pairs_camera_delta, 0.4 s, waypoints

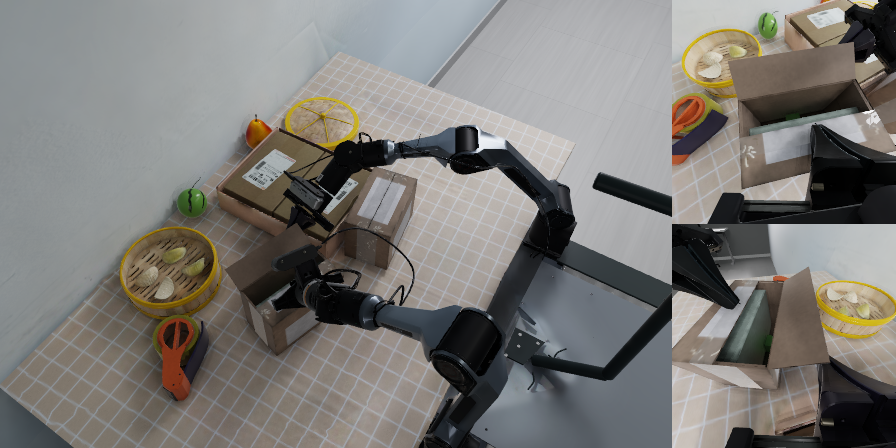R -106 23 1287, -61 79 5, -70 -57 43, 0. L -78 127 1169, -33 -2 94, 89 -36 30, 0. Camera 1140, 0 -62 -79

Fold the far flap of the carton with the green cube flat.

R: position x=+18 y=-6 z=-49 rotation rx=-0.1 ry=+0.0 rz=-0.6 | L: position x=+1 y=+0 z=-18 rotation rx=-0.2 ry=-0.4 rz=-0.8
